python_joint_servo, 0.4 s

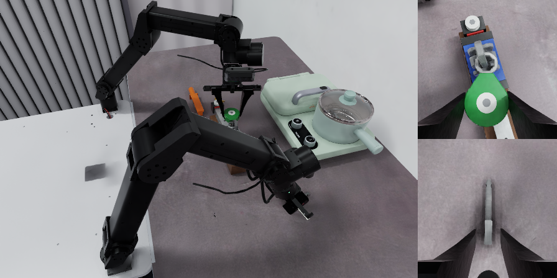R joints 2 114 76 -27 -4 -9, 456 -271 21, 42 9 -90, 22 -98 0, 28. L joints -29 133 128 -78 29 75, 381 5 123, -13 -48 -87, -96 27 0, 50. Camera 136 -619 687, 19 68 -71, 96 -27 -1
right.servo_j([0.041, 1.989, 1.323, -0.465, -0.072, -0.164])
right.gripper.move(0.028)
left.servo_j([-0.507, 2.320, 2.235, -1.362, 0.500, 1.317])
left.gripper.move(0.050)

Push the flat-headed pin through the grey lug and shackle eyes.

right.servo_j([0.046, 2.008, 1.326, -0.446, -0.067, -0.152])
right.gripper.move(0.000)
left.gripper.move(0.038)
